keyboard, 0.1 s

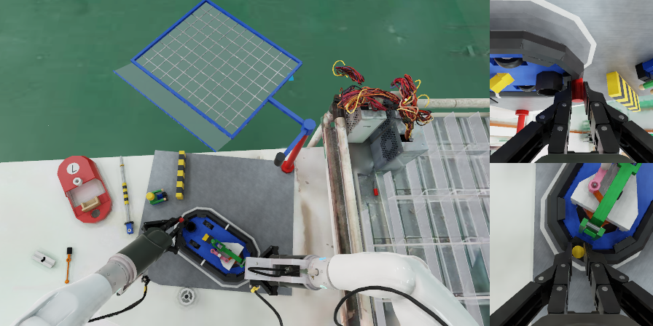R 52 861 6, -49 87 3, 6 -1 100, 13. L -151 864 135, 36 76 54, -83 0 56, 13. Camera 918, 4 94 34, 100 -4 0

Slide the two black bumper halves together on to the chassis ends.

R> d1 f2 x13 L> f2 x13
